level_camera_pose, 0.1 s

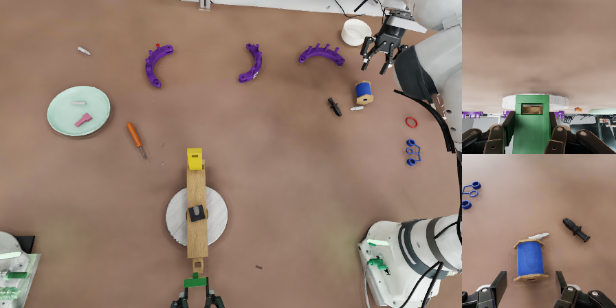R 571 610 602, -11 81 -58, -98 0 18, 64. L -14 651 -66, -7 46 88, -100 0 -8, 44. Camera 706, 10 92 39, 99 -10 0
R643653401489581442402500518064 L497663234493546588400500492044

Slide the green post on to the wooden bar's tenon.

R643652401489581442402500518064 L497662235493545589400500492004
